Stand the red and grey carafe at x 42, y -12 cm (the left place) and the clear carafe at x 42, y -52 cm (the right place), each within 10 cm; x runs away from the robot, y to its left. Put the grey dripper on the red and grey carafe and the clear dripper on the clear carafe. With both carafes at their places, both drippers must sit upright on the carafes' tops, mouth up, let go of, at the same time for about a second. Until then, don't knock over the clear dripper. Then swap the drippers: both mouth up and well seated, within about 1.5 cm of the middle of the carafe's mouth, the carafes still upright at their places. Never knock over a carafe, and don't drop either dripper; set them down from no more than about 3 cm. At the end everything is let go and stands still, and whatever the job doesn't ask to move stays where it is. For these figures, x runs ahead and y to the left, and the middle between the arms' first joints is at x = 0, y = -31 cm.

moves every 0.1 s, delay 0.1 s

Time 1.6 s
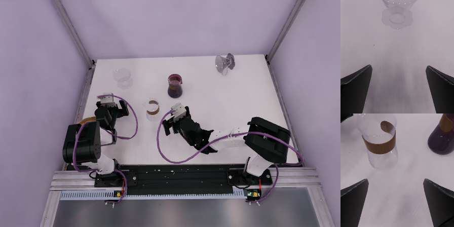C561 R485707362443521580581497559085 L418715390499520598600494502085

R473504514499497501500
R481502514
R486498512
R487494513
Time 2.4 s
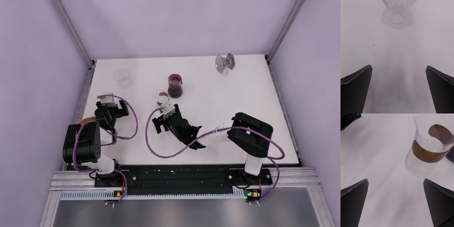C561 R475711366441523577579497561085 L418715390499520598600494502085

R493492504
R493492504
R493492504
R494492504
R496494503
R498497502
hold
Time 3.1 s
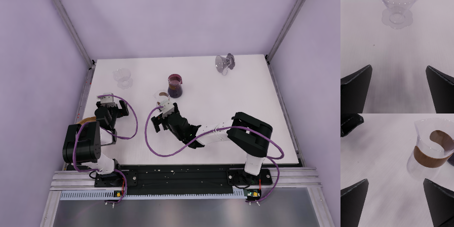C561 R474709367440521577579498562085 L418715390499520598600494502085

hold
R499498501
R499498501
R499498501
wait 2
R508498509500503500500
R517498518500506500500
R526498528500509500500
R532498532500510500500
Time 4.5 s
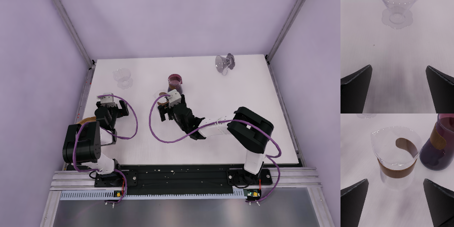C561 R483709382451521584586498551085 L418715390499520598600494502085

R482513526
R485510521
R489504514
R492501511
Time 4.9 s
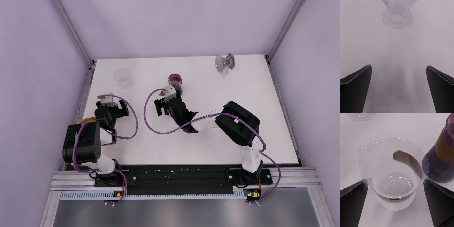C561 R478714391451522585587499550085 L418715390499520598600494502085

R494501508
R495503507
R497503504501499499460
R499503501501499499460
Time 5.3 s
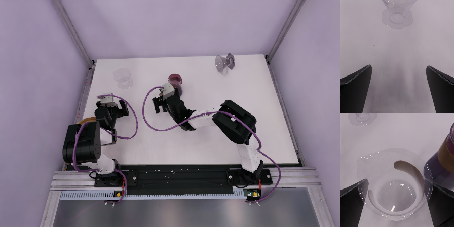C561 R476714394451521584586499551080 L418715390499520598600494502085

R500501500501499499460
R500500499500500499460
R500500499500500499460
R500500499501500499460
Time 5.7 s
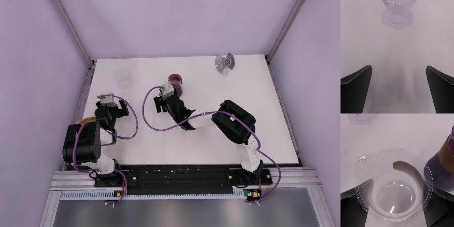C561 R475715395451521584586499551069 L418715390499520598600494502085

R500486499 L513497502500504500500
R501471498 L527495504500508501500
R511454497 L548490507500514502500
R523437496 L566483511500520503500
R548440497502500502490 L575475515502523504500
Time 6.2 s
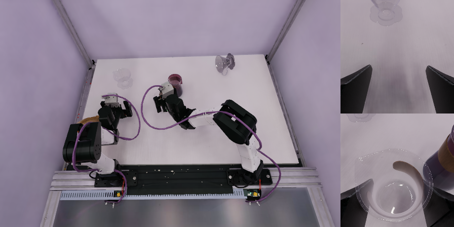C561 R477712394451526583586497551069 L430716390511523597599494490085

R569451500504500504490 L577470518503523504500
R586476499503500502490 L578473516502523504500
R588496498 L578477514501524504500
R581497496503497500490 L578480513500524505500
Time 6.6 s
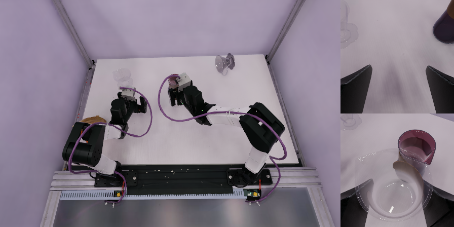C561 R499702396454525585588498548069 L452708395531521593595496469085

R574488495505495503490 L580484512498525505500
R567479496508493505490 L574491513498523505500
R561476497509493505490 L568495514498520504500
R541485496509492504490 L549502516498514504500
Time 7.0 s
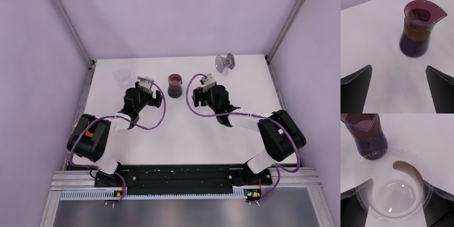C561 R527706397457530585589499545069 L475703400550522584586499449085

R522495494508492503490 L536506516499509503500
R504501493508492502490 L524504513500506502500
R494503493507492502490 L519500511501504501500
R493501497507494502490 L517496509502504500500
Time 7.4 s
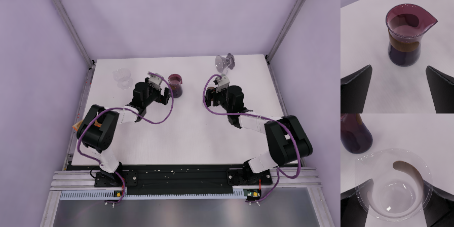C561 R538708396455527585588500547069 L484707405555526579582500443085

R494501498507496502490 L517493509503504500500
R496496498507497502490 L515493507503503500500
R497493498507498501490 L513493505503503500500
R497490499507498501490 L511491503503503499500
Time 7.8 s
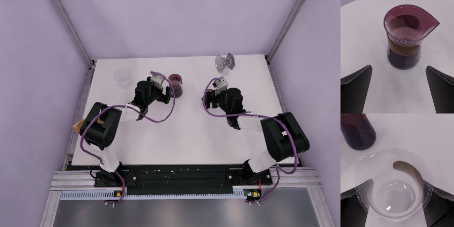C561 R537711396452527584587501550069 L486708407555527579582500443085

R498490499506498501490 L510490503503503499500
R498491499506498501490 L510490503503503499500
R498492498505498501490 L510490503503503499500
R498492498505499501490 L510490504503503499500
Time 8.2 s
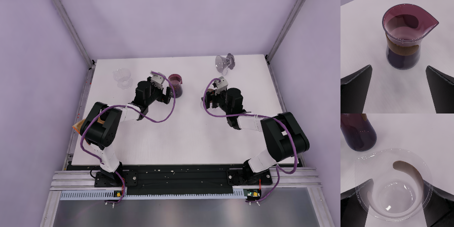C561 R536710396452526584587500550069 L486708407556527579582499442085

R498493498505499501490 L510490503503503499500
R498493498505499501490 L509491503503503500500
R499492498505499501490 L508493501502503500500
R499493498505499501490 L508494501502503500500
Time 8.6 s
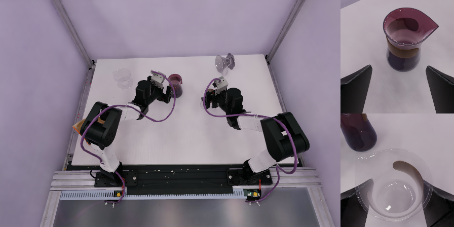C561 R536710396451525584586500550069 L487707408556526579582500442085

R499493498505499501490 L508494500502502500500
R499493498505499501490 L508494500502502500500
R499493498505499501490 L508494500502502500500
R499493498505499501490 L507495501
R498493498504499501490 L506495501
R498493500504499501490 L506495501
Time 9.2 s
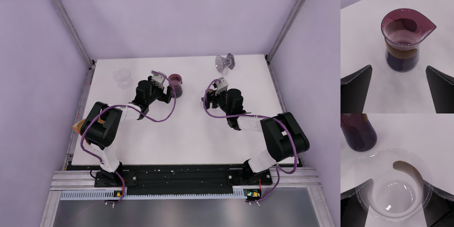C561 R536710396451524584586500550069 L487707407556526579581500442085

R498493500503499501490 L505495502
R498494500 L504495502
R499496499 L504495502
R499497499 L504496502
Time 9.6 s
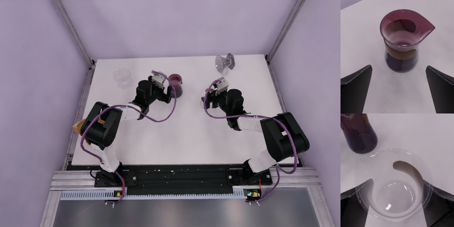C561 R536709396451522584586499551069 L488707407557526578581500442085

R499497499 L504496502
R499497499 L504496502
R499497499 L504496502
R499497499 L504496502
R499497499 L503496501
R499497499 L502498500
R499497500
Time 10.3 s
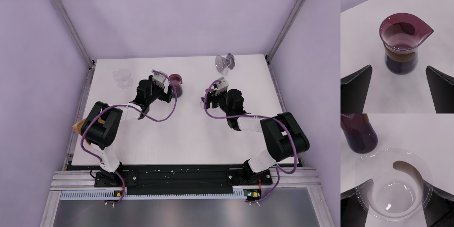C561 R536709396451522584586499551069 L488706408557525578581501441085

R500497500
R500497500
R500504500 L509503506500497500500
R499510500 L518507512500494500500
R500514500 L523510522500494499500
R500516501 L522512529500494499500
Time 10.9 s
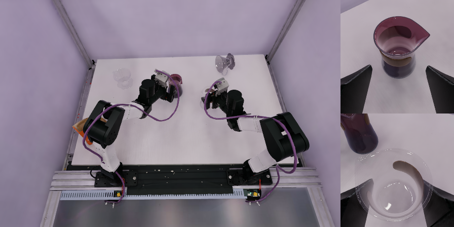C561 R536710396450521584586499551069 L495708410557525578580502440085

R500514501 L513508530500494498500
R499510502 L508504527500494498500
R499506502501500500516 L505501519500495498500
R500505501500500500516 L504501513499496498500
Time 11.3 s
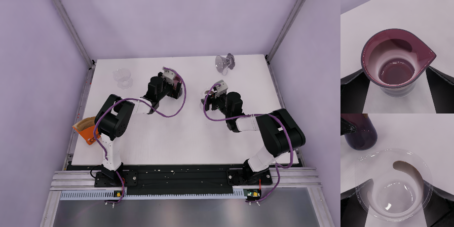C561 R536713396450521584586499551069 L499711417555525580582503442085

R500504500500500499516 L502503509499497498500
R501508499 L502505508498497498500
R507505487496500498500 L500505505498497499460
R515500475495500498500 L499503504498497498460
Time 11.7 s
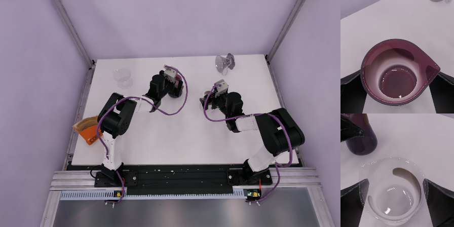C561 R536711396450517585586498551084 L501711421555524580582503443076

R524491458494500498460 L498502502498497498460
R532483449494501498460 L498502501498498498460
R546495470490503497460 L497488500498498498460
R557509495486505496463 L496475499498498498460
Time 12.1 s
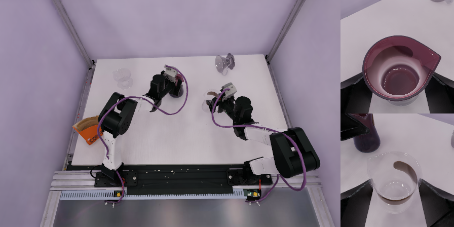C561 R543702386451513586586496550069 L501711421554524580582503443070

R564524526482507496463 L488458492498497498490
R562529541480507496463 L481442485498497498490
R551518553485503498490 L463445469500496497490
R545508560489502499490 L449453457503495496490
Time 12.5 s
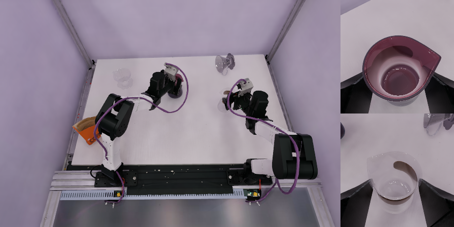C561 R565706394462525589592499539069 L499706418554529579582503443070

R542510564490501500490 L437475446503495496490
R541512565490502501490 L433492446501495497490
R539514566490502501490 L440495452502496496490
R537515566490502502490 L449490457505498495490
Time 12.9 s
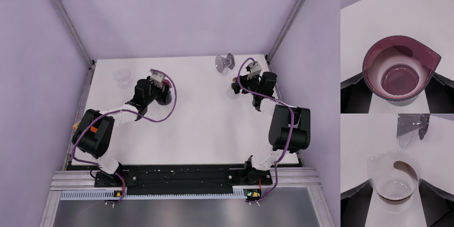C561 R580706416466529589593499536069 L482702401550531581585502447070

R531518562489502502490 L466490471507499495490
R526520557489502502490 L479495482508500495490
R513525543489501502490 L491498493507501496490
R503528531489501503490 L496501497506501496490
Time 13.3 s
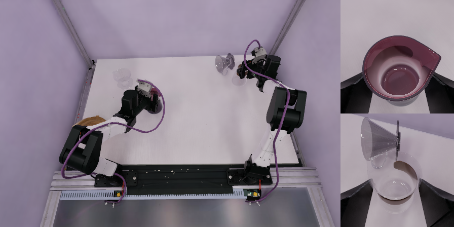C561 R590706439468530590594499534069 L470704391548531582586500450070

R497530516489501503490 L497499500506501497490
R496532509488502503490 L498499502506500497490
R494533505488502503490 L497499501505500497490
R493534504488502503490 L497496501505500497490
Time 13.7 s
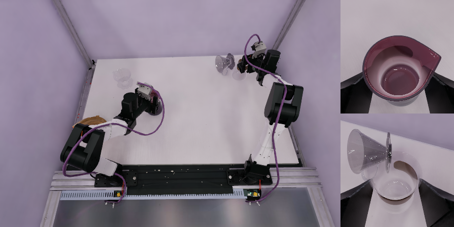C561 R591706448468529590594498534069 L471707391549529582586500449070

R494534500487502503490 L496493501505500497490
R495533497487502503490 L496492501505500497490
R495534494487502503490 L496493501505500498490
R496534494487502503490 L496495501504500498490
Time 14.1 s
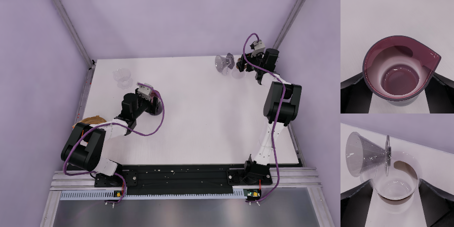C561 R590706449468528591594498534069 L471706391550528582586500448070

R496534494487502503490 L496495500504500498490
R496534494487502503490 L496496500503499498490
R496534494487502503490 L495496500503499498490
R496533494487502503490 L495496500503499498490
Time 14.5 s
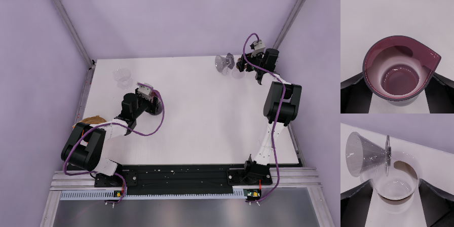C561 R590706450468528591594498534069 L471706391550528582585500448070

R496533493487502503490 L495496500503499498490
R496533492486502503490 L495495500503499498490
R496533491486502503490 L495496500503499498490
R495533491486502503490 L496495500503499498490
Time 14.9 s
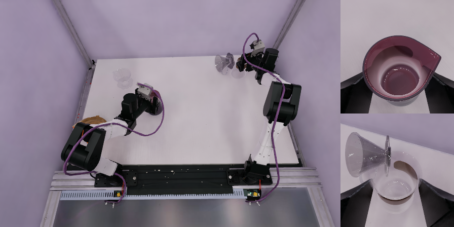C561 R590706450468528591594498534069 L471707391550528582586500448070

R496533491487502503490 L497494501503500498490
R496533491487502503490 L497494501503500498490
R496533491487501503490 L497495500503500498490
R496533490487501503490 L497495500503500498490
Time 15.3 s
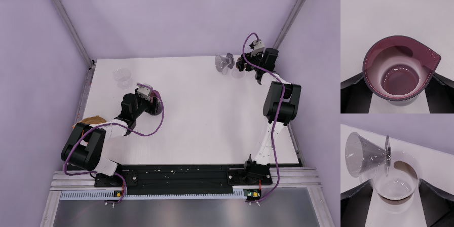C561 R590706450468528591594498534069 L471707391550527582586500448070

R496533490487501503490 L497495500503500498490
R496533491487502503490 L497495500503500499490
R497533491486502503490 L497495501503499499490
R497533491487502503490 L497495500503499499490
R496533491487502503490 L497495500503499499490
R496533490487501503490 L497495501503499499490
R496533490487501503490 L496495501503499499490
R496533490487501503490 L496495501503499499490
R496533491487502503490 L496495501503499499490
R496533491487502503490 L497495501503499499490
R496533491487502503490 L497495501503499499490
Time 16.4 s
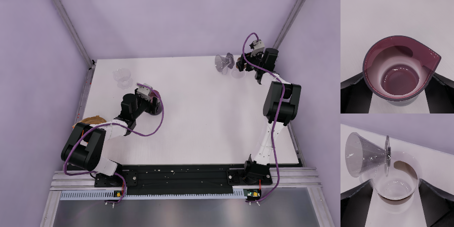C561 R590706450468528591594498534069 L471707391550527582585500448070

R496533490487501503490 L497495500
R496533490487501504490 L497496501
R496533490487501504490 L497496500
R496533490487501503490 L498496501
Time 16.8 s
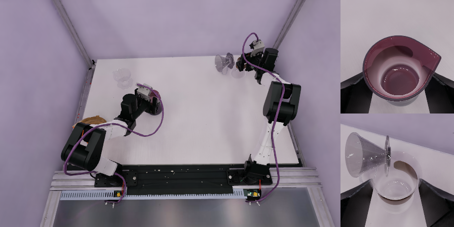C561 R590706450469528591594498533069 L471706391550526583585501448070

R496533490487501503490 L497496501
R497533490487501503490 L497496501
R496533490487501503490 L497496500
R496533490487501503490 L497496500
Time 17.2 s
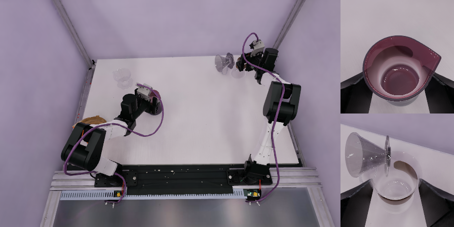C561 R590706450469528591594498533069 L471706391550526583585501448070

R497533490487501503490 L497496501
R496533490487501503490 L497496501
R496533490487501503490 L497496501
R497533490487501503490 L498496501
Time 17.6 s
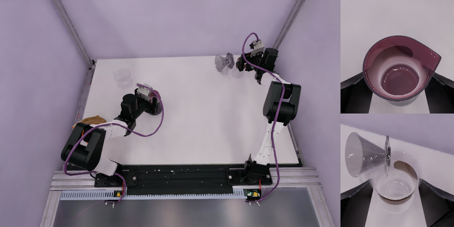C561 R590706450469528591594498533069 L471706391550526583585501448070

R496533490487501504490 L498496501
R496533490487501504490 L497496501
R497533490487501503490 L497496501
R497533490487501503490 L497496501
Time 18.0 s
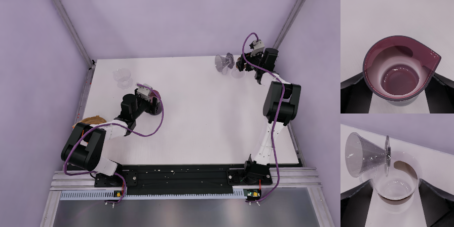C561 R590706450469528591594498533069 L471706391550526583585501448070

R497533490487501503490 L497496501
R496533490487501503490 L497496501
R497533490487501503490 L498496501
R497533490487501503490 L498496501
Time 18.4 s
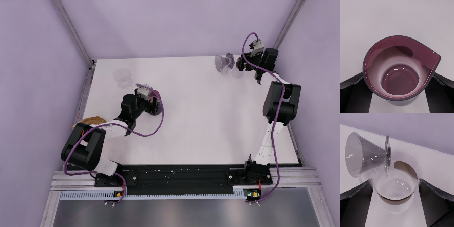C561 R590706451469528591594498533069 L470706391550526583586501448070

R497532489487501503490 L498497500
R496533489487501503490 L499497500
R496533489487501503490 L498497500
R496533489487501503490 L498497500
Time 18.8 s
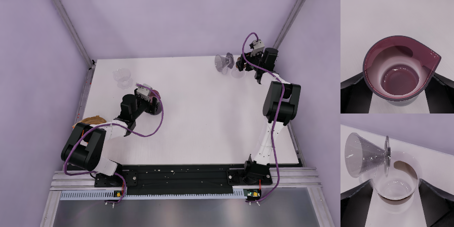C561 R590706451469528591594498533069 L470706391550525583586501448070

R497533489487501503490 L499497500
R498531488489501503490 L499497500
R499529487492501504490 L499497500
R500527486494501504490 L499497500
R501526485497501504490 L499497500
R504524484497501503490 L499497500
R505522484498501503490 L499497500
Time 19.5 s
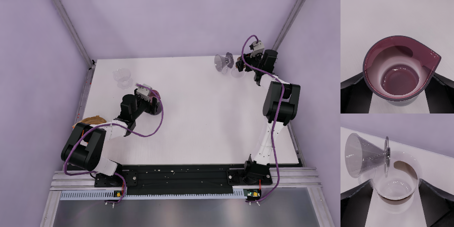C561 R590706451469523592594496533069 L470706391550525583586501448070

R504520484496500503490 L499497501
R503519484496500504490 L499497501
R504518484495500504490 L499497501
R504517485495501504490 L499497501
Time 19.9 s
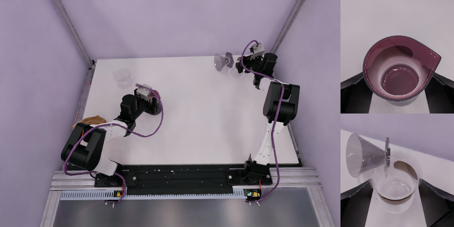C561 R590706450468517593594495533069 L470706391550525583586501449070

R504517486494501503517 L500497500
R503517487493501503517 L500497500
R503517487492500502516 L500497500
R503509491495500501500 L500497500
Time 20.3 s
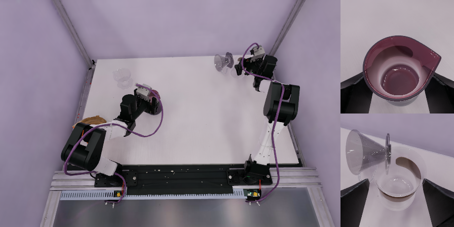C561 R590709448468518593594497533083 L470706391550525583586501449070

R504502494 L500497500
R504500495 L500497500
R504500495 L500498500
R504500495
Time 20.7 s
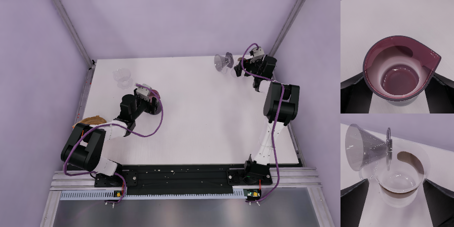C561 R590711447468520592594498533084 L470705391550524583586501449070

R504500495
R504500495
R504500495
R503498496
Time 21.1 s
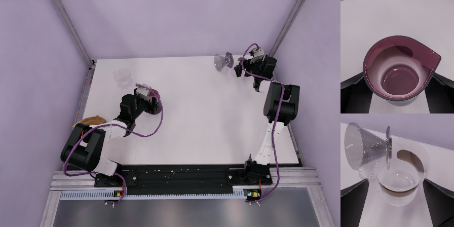C561 R591712447468522592594499533084 L470705391550524583586501449070

R501495498
R499493499
R499492499
R498492499
R498492499
R498492500
R499492500
R499492500
R499492500
R499492500
R498492500
R498492500
R499492500
R499492500
R499492500
R499492500
R499492500
R499492500
R499492500
R499492500
R498496507 L500507500
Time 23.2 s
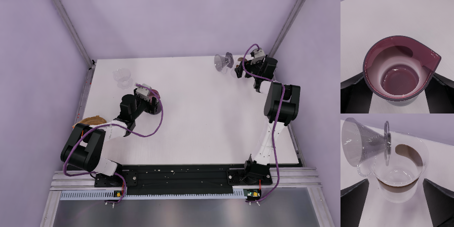C561 R591713446468523592594500533084 L470705391550524583586501449070

R497500515 L500514500
R496502519 L500517500
R496504523 L500519500
R497510520 L500513501
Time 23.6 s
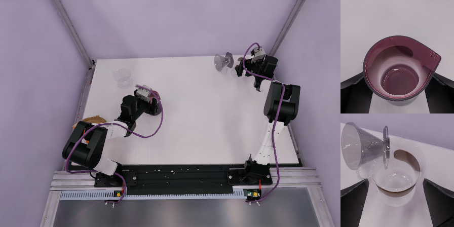C561 R591711448468521592594499533084 L470709390549526583586501449070

R495513517 L501506502
R494512515 L501503502502500499516
R494510515 L500503501501500499516
R496508513499501500460 L500503500500500499515
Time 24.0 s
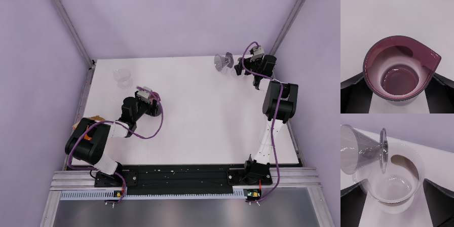C561 R591713451467521592594499534084 L470710391550524583586501449076

R497507511499502500460 L500507499
R498507508499502500460 L499510497497500501500
R498507508499502500460 L499511497496500501500
R498508508499502500460 L499512497496500501500
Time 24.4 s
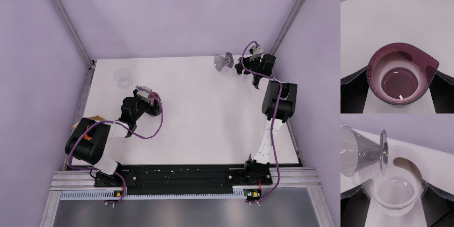C561 R591713452467521592594499534070 L470708392550521584586502449084

R498507508499502500460 L499512497496500501500
R498507508 L492506486496500501500
R498507508 L485499474496500501500
R503500496 L474490457496500501500
R508493484 L468482447496501501500
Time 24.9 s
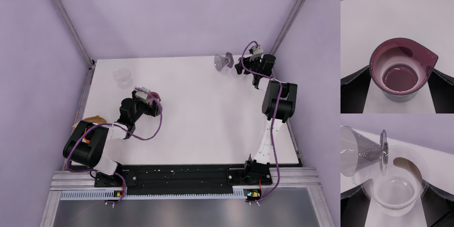C561 R591713453467521592594499534070 L467707388549521585587502450084

R506484464 L461485462494505508500
R502475446 L457498479490508515500
R481473440500500500490 L455518512485512525500
R460471445503498500490 L459524534483517530500
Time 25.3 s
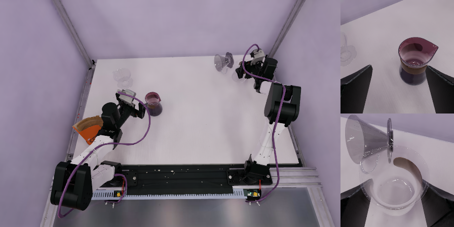C561 R590713441468525591595501533070 L452692381545515588588511454084

R441471451506497499490 L463523547484521533460
R430470456508497499490 L464521550486523533460
R428467458510498499490 L464516547488523533468
R435464460511501500490 L463512547489523532495
